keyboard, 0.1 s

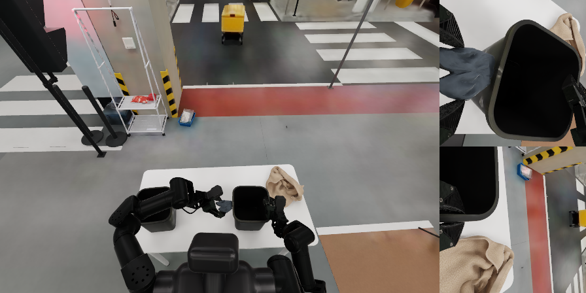R 271 1087 502, -2 55 84, 100 8 -3, 10. L 4 1072 443, 58 80 17, 28 0 -96, 71. Camera 1299, -1 77 64, 100 2 0

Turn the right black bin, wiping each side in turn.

R> x10 L> d2 x40
